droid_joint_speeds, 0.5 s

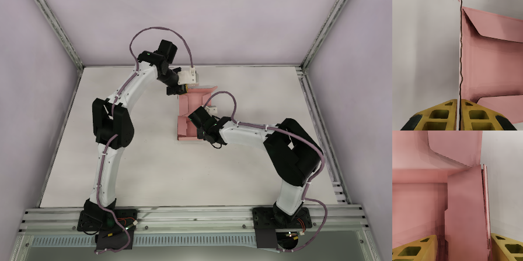R joints 44 106 64 -21 23 37, 344 -61 45, 56 0 -83, 3 -100 1, 42. L joints -22 136 131 -61 22 64, 488 34 132, 20 -49 -85, -98 -2 -22, 1. Camera -112 -3 852, 49 -1 -87, -1 -100 0

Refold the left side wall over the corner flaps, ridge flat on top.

[0.00, 0.00, 0.00, 0.00, 0.00, 0.00, 0.55, 0.00, 0.01, 0.01, -0.01, 0.00, 0.00, 1.00]
